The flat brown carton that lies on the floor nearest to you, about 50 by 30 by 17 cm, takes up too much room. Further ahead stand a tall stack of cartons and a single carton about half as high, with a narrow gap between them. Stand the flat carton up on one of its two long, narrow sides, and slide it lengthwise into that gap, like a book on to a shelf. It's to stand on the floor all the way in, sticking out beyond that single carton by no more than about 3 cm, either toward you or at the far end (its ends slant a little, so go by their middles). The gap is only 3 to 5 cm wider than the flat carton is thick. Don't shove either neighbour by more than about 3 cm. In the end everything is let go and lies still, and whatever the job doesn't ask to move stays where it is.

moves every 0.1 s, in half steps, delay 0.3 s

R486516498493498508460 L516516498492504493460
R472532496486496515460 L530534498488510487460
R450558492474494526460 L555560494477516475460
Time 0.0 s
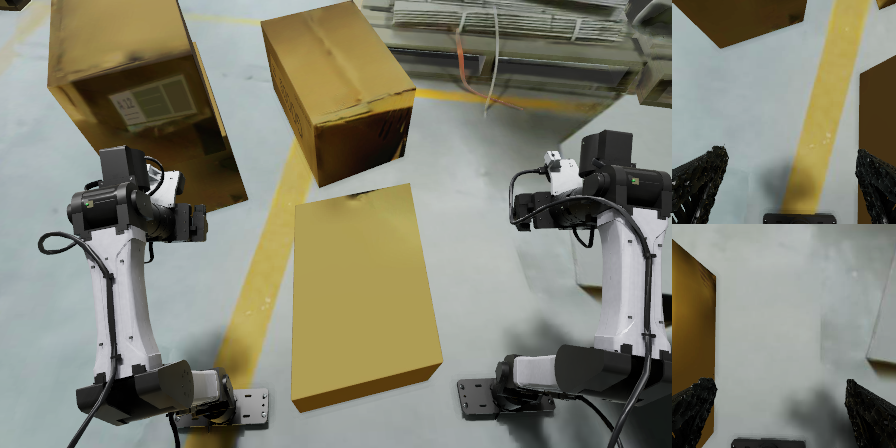C557 R597662358496590544600502504094 L423660352500589545600498504094

R428578486465490538460 L577582491467522465460
R409592480455490547460 L599594487459524453460
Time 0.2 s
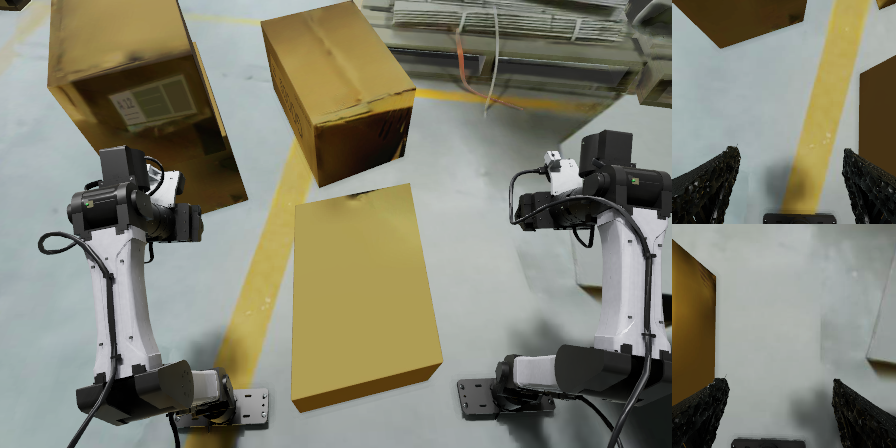C557 R597662358496590544600502504065 L423661352500589545600498504066

R398596473450492554474 L611598479454524447473
R390598464444496558491 L619600470449522440490
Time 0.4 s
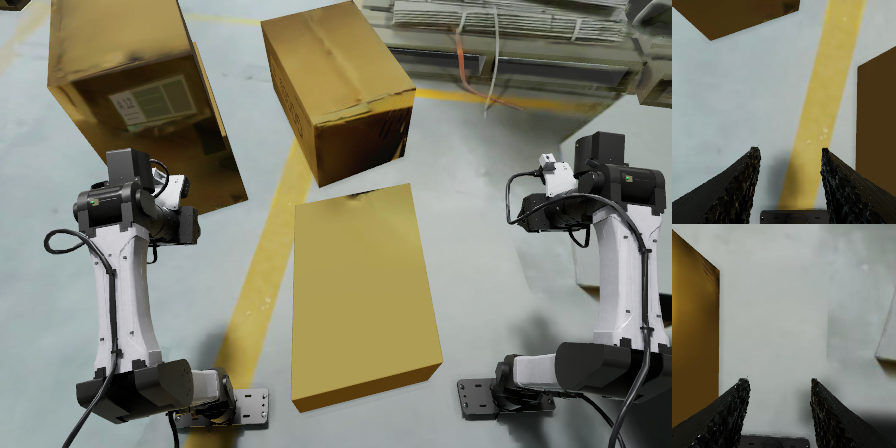C557 R595666358491592539600507506036 L425665352505592540600494501037

R387596456439500562500 L624598467447520437500
R388588455437504563500 L625592464446514433500
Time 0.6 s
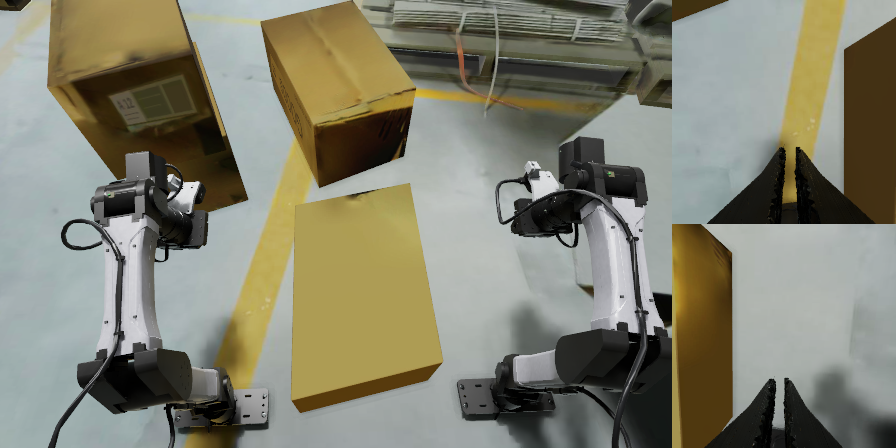C557 R589674358481594528598517507005 L431673352515594530599485496005

R389580457437508563500 L623586465448510432500
R396568459440514564500 L616572465451500429500
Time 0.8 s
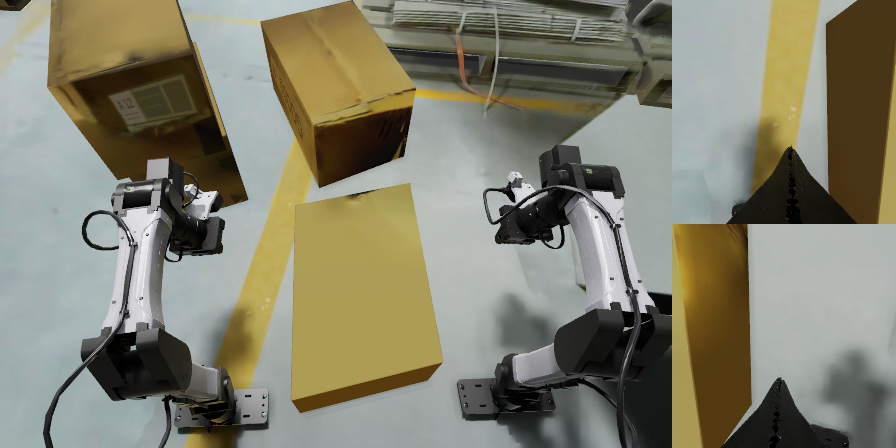C557 R582682356469594515595530506000 L439682350528595517596473493000

R402560460439520562500 L608560468452494431500
R415542465442528562500 L594542473454484430500
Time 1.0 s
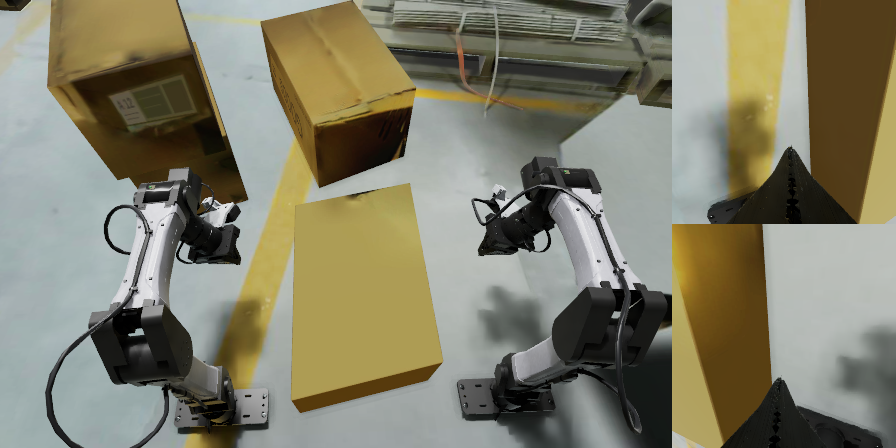C557 R575691353457590500590543499000 L447691348541591502591459494000

R426530470440534561500 L582528477455476431500
R446508480457526546500 L560506484468480446500
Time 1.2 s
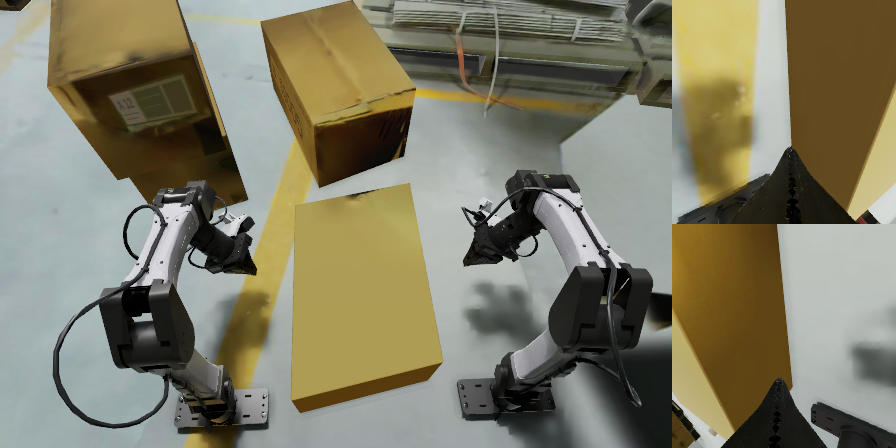C557 R568698350446583488584553490000 L454698345554584490584446499000

R465490489474518532500 L541488492480484463500
R475480493485512521500 L527478500490490475500
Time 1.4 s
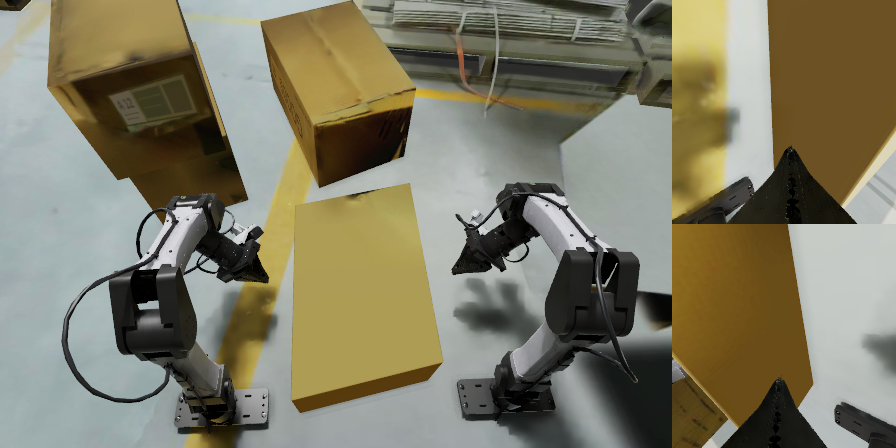C557 R563703348435573480576561477000 L460704343565574483576435508000

R482480489486510515500 L519480496489492481500
R485484486487508512500 L516482491488494484500
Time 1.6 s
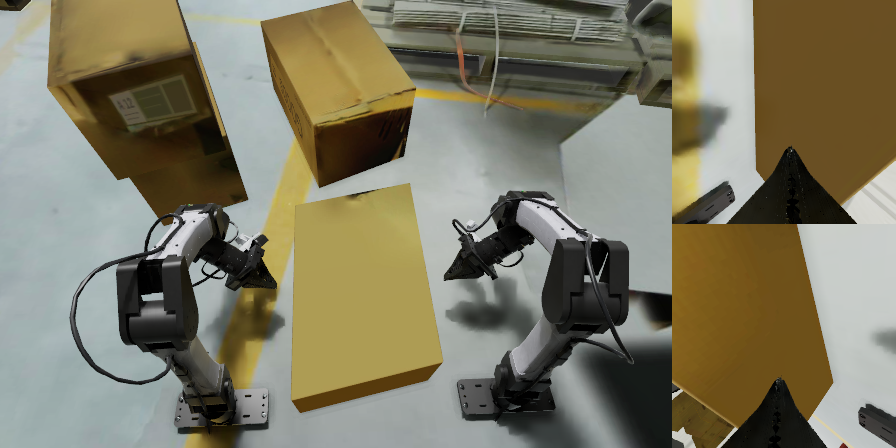C557 R560706347427565478569565468000 L464706342573566481569429516000

R487484485485506511500 L515484489488494487500
R489486485487504509500 L512488489487496489500
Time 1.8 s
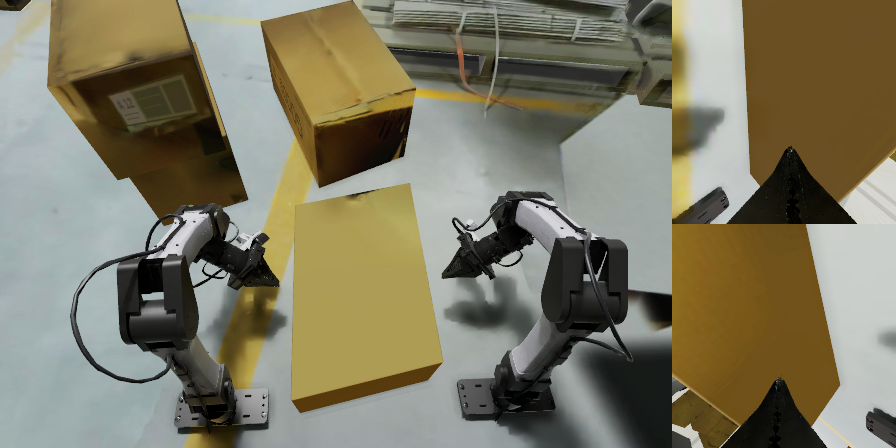C557 R559705347425563479566567467000 L465706343575564482566427516000

R493488488489502505500 L508492487487496492500
R497492485490502503500 L505494486489498495500
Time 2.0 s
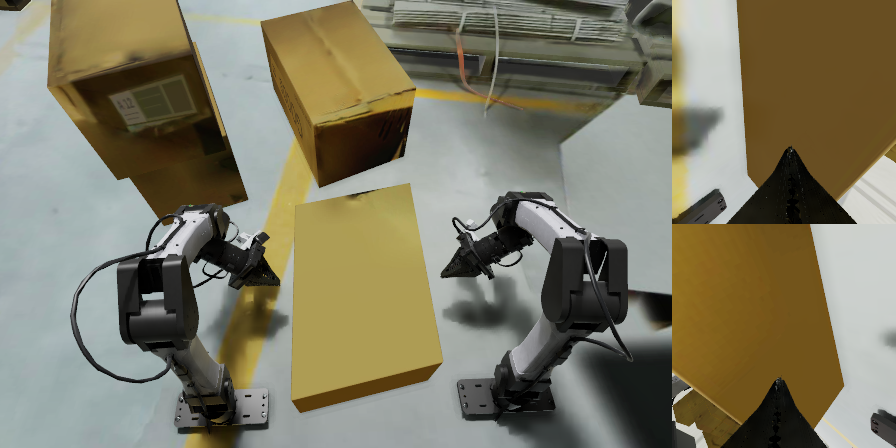C557 R558705347424561479564568465000 L465705343577562483564425516000

R499496488491500501500 L502496489492500499500
R501498492 L500498493
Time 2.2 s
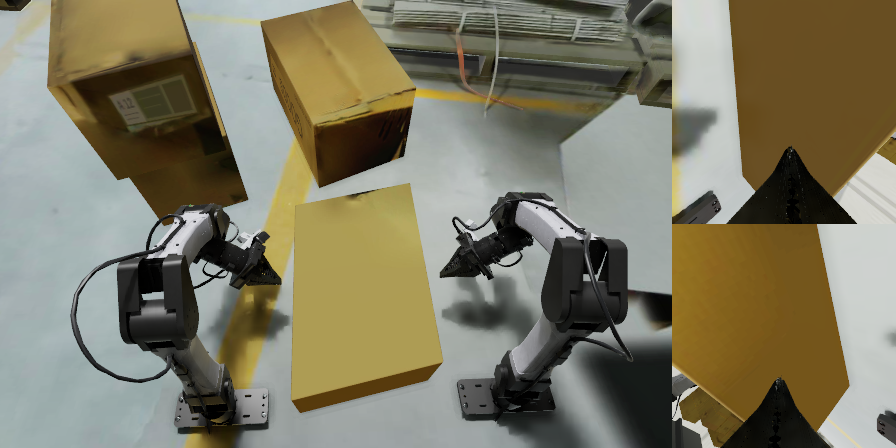C557 R558704347422559479563569464000 L466704343578560483562424518000

R501500494 L499500496
hold
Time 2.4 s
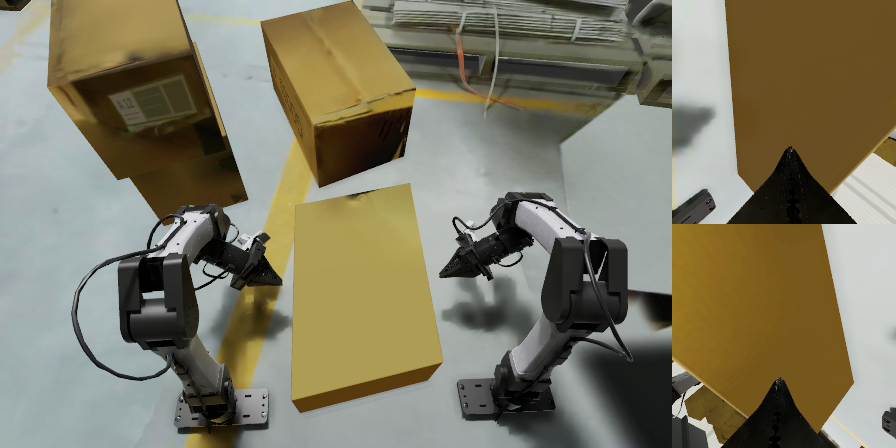C557 R557703346422558478562569462000 L467704342579558482561423520000

hold
hold
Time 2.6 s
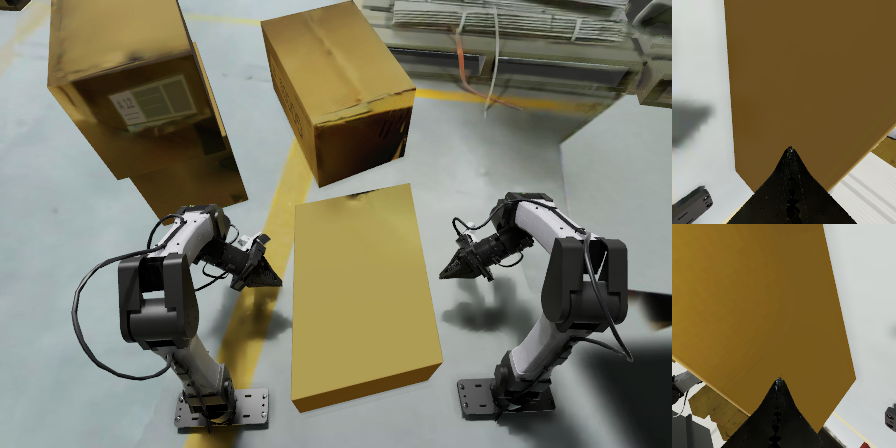C557 R557703346421557477561568461000 L467704342579558481561424522000

hold
hold
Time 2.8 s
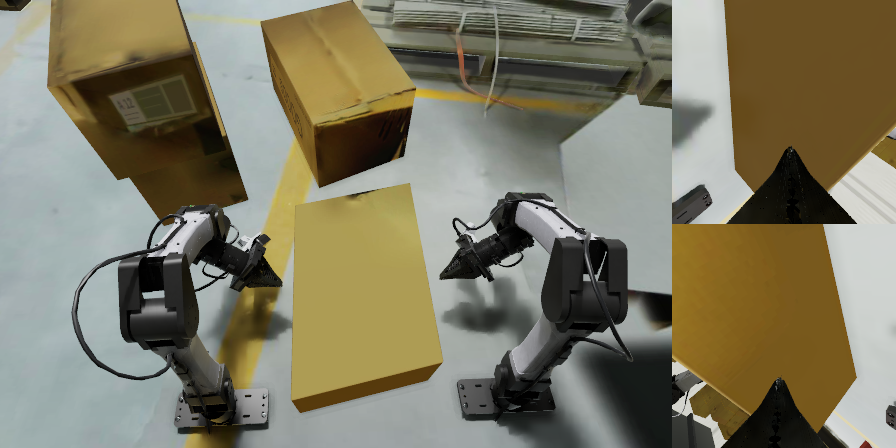C557 R557703345421557477561568460000 L467704341580557481561424522000

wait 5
R491498504502500503500 L505496504502500496500
R481494509503502510500 L512494503504498492500
R469494508501502514500 L524494505505498486500
R460496507500502520500 L535494507506498481500
R456498505498502521500 L540496508509498479500
R459498508496504522500 L540496508511496477500
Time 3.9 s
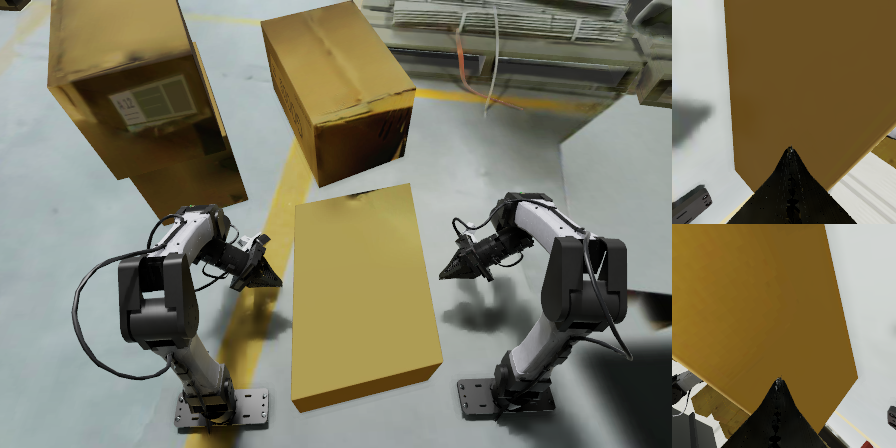C557 R557703346420556477560569459000 L467703342580557481560423522000

R463490510495508524500 L538488512510492473500
R464482511494510526500 L537478513510490470500
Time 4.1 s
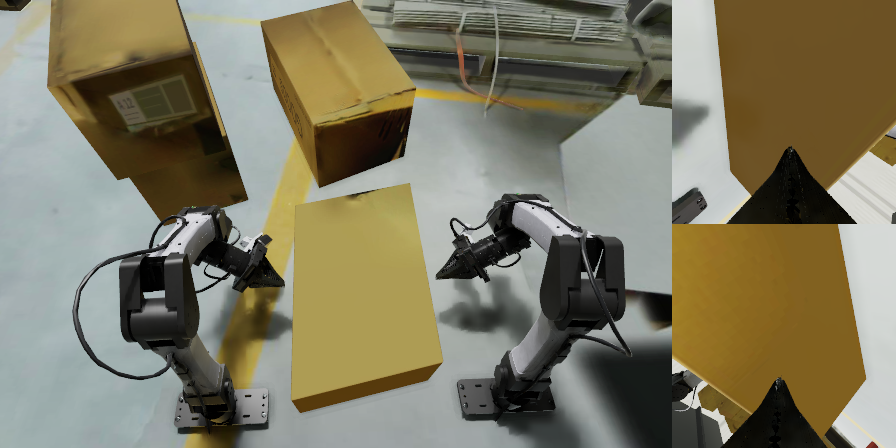C557 R554703345418552476557571458000 L469703341582554481558421522000

R458464511490514534500 L543454515512490462500
R452450513487518539500 L548436515513488453500
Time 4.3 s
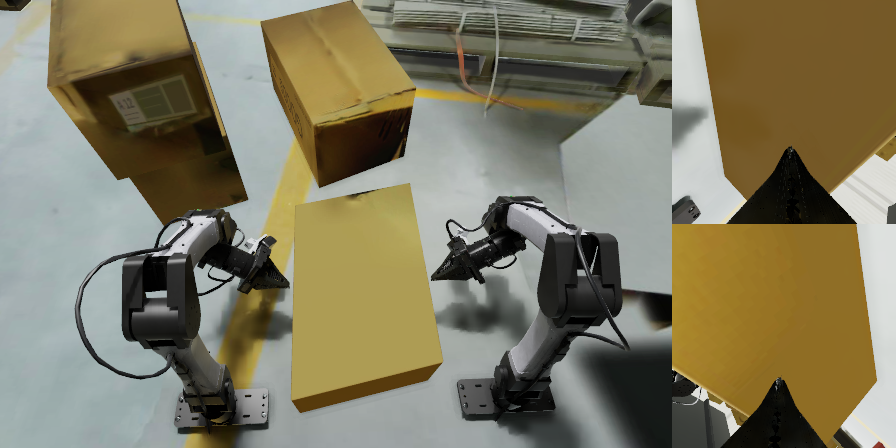C557 R552703345416548475554572456000 L472704341584551481554419523000

R451434514482520543500 L551414512517488445500
R449418515478522548500 L558386512521488433500
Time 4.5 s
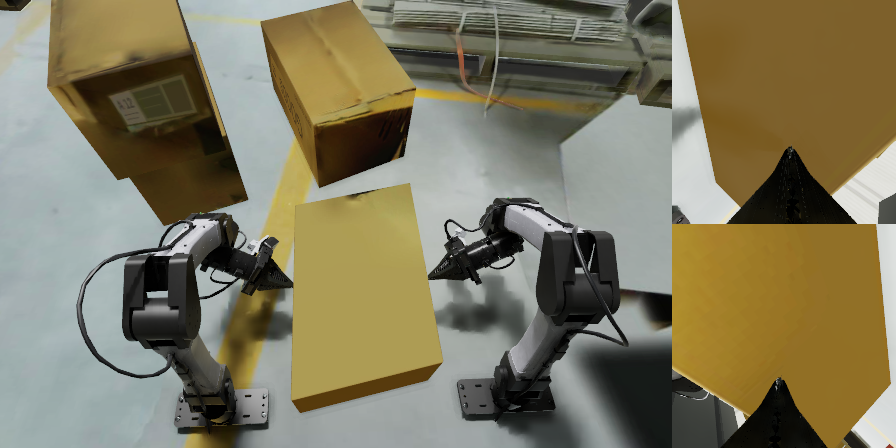C557 R550702345413542476548574454000 L474703341587546483549416524000

R451404518475526550500 L554370510524490431500
R451390521472530553500 L551352510527490428500
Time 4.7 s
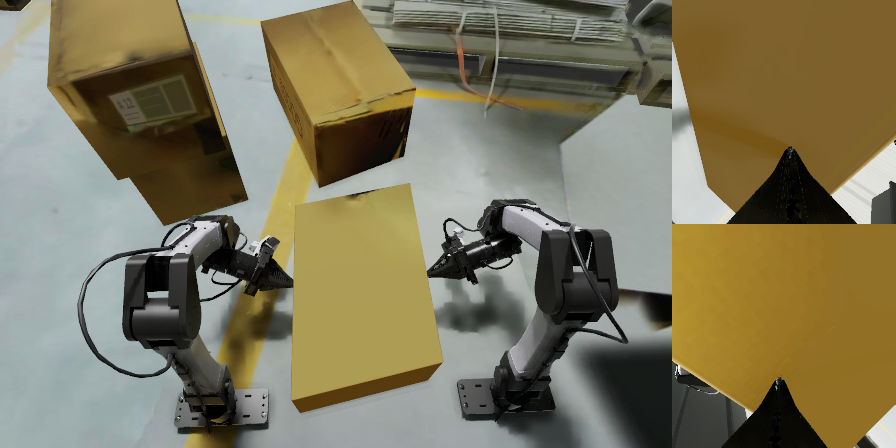C557 R548701346410537478543576451000 L475703341589543484546415526000

R458384528473532552500 L557342513540494426500
R465380538475532550500 L562334517555500426500
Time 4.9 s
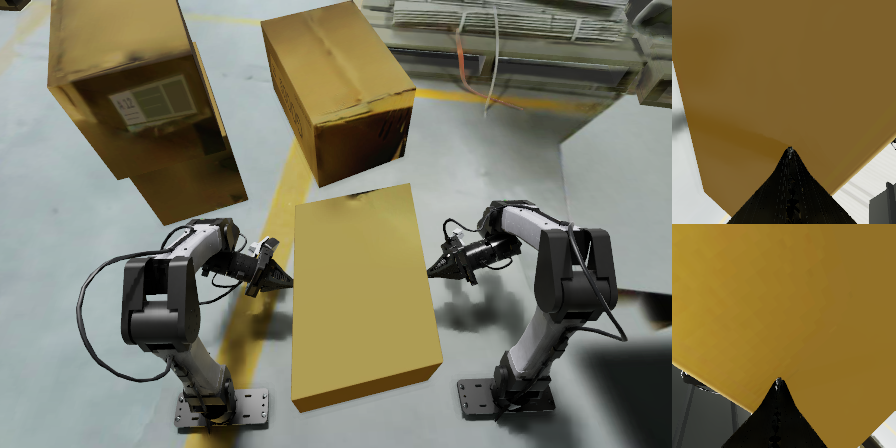C557 R548701346409536478542575449000 L475703341590542486544414526000

R473386547480532547500 L573338521566508425500
R478396558485532543500 L580348521572520425500
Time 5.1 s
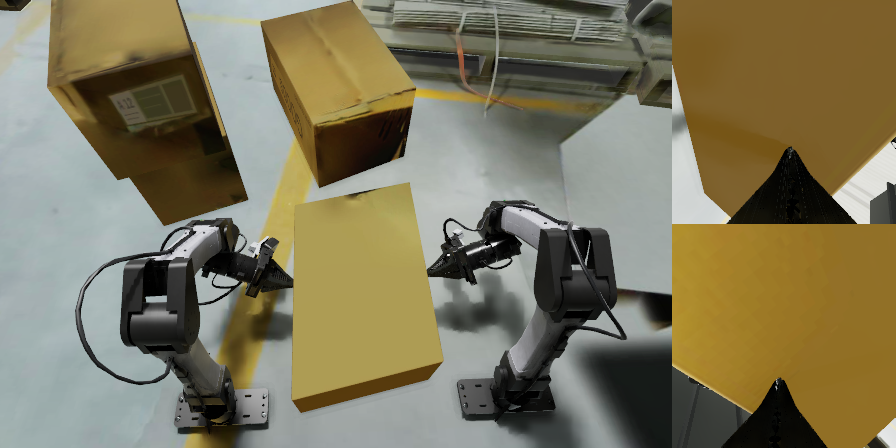C557 R547700346408534479539575447000 L475703341590542488544413524000

R482404570491530541500 L589358520577528429500
R484410576493530542500 L593360516580534430500
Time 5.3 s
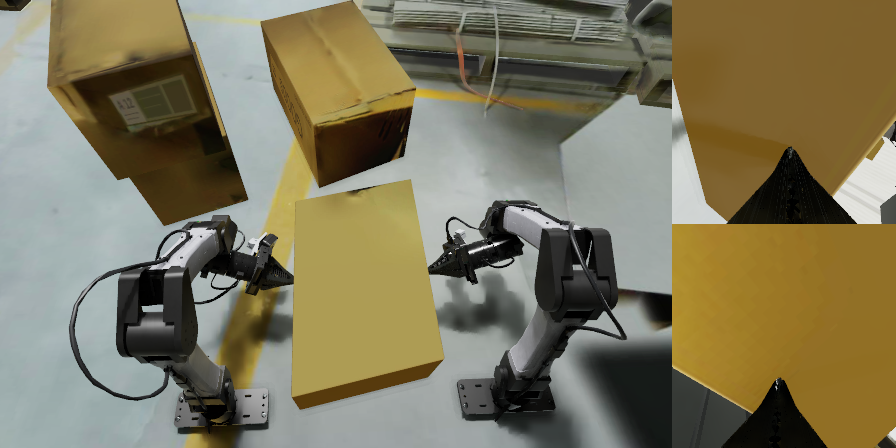C557 R548698347407530481536574443000 L475700343591542493542411518000

R483410582495528541500 L596360519584538429500
R479410580498526541500 L597362518587544426500
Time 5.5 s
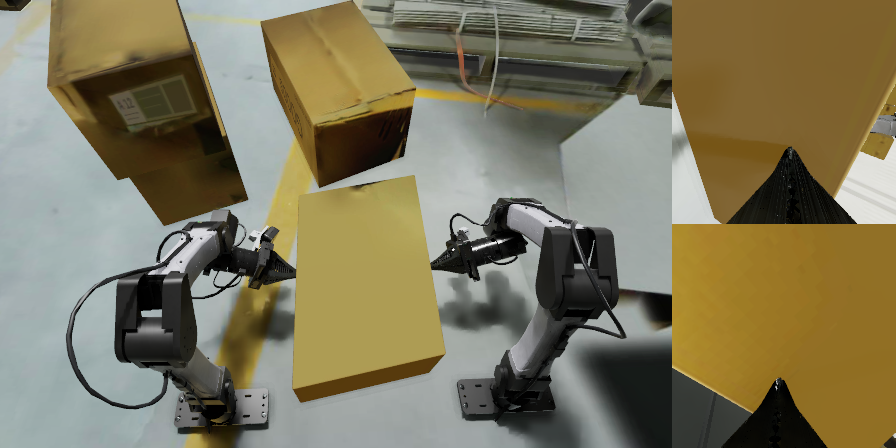C557 R550697350406530485533574441000 L477699346591541496541409507000

R477408584501522539500 L599366517587548426500
R477408584502522540500 L602370517587552426500
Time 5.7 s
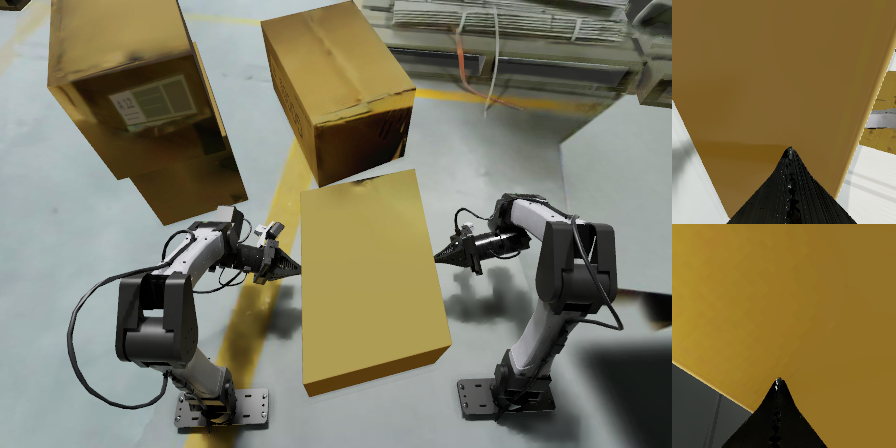C557 R552697355405529489530574439000 L480699349591541498541409496000

R473408582504518539500 L605374522590554427500
R471406578505516538500 L605372522593556427500
